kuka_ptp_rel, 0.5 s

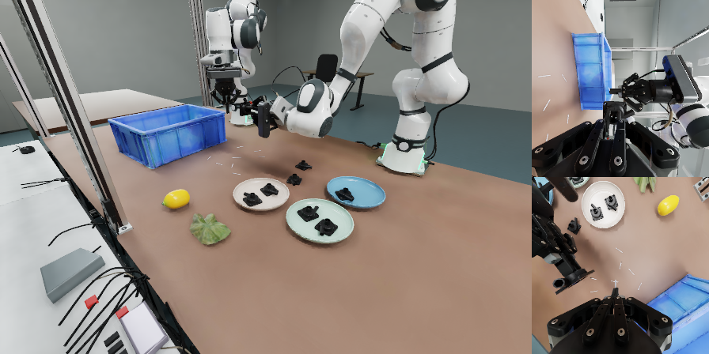R joints 85 23 -49 -101 22 116 -26, 459 -87 247, 0 3 -100, 83 -55 -2, 2. L joints -24 21 -9 -129 -116 109 64, 423 8 257, -1 -100 0, -1 0 100, 18. Camera 1082 696 479, -64 -59 -49, -67 74 0

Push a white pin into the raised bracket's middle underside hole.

R: PTP_REL {A1 -0.22, A2 -0.20, A3 0.29, A4 -0.12, A5 -0.19, A6 0.17, A7 -0.22}
R: GRIP(0.4)
L: PTP_REL {A1 -0.44, A2 0.59, A3 -0.28, A4 0.88, A5 -0.41, A6 0.56, A7 0.13}
L: GRIP(0.3)
